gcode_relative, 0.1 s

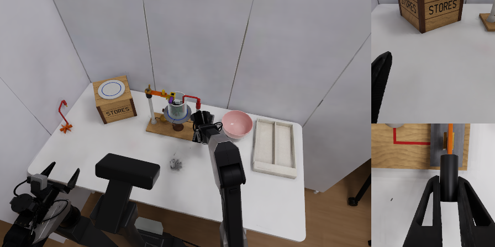R 439 -150 62, 49 0 -87, 0 -100 0, 14. L 124 331 165, 100 -1 -3, -1 -100 -2, 98. Camera -138 -195 965, 57 14 -81, 24 -97 0

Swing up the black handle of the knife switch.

T1 G91 G1 X4.7 Y-0.8 Z8.0 A-0.1 B-1.4 C0.0 S9.9
